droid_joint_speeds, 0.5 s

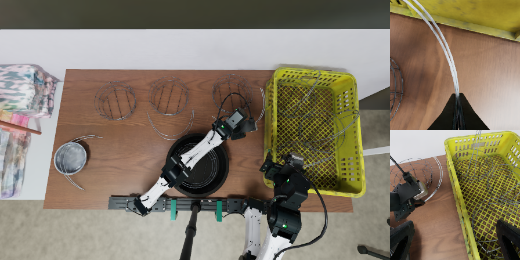R joints -17 42 66 -59 -1 -1, 214 -316 340, 79 -24 -57, -29 -96 0, 90. L joints -48 142 128 -42 17 27, 378 -231 110, 15 -59 -79, -98 -19 -5, 3. Camera 149 -1 1102, 22 1 -98, 2 -100 -1

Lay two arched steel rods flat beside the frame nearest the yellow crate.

[0.00, 0.00, 0.00, 0.00, 0.00, 0.00, 0.00, 0.01, 0.14, -0.31, 0.43, 0.01, 0.02, 1.00]
